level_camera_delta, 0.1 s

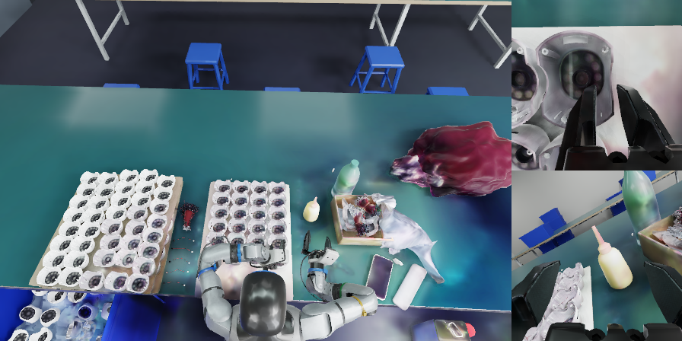R 223 1032 419, 15 -5 99, 88 46 -12, 81. L 67 1151 350, 43 90 1, -2 2 -100, 19. Camera 1184, -1 82 57, 100 1 0

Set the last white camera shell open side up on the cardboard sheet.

R500500500500500500501 L479463498500498500541
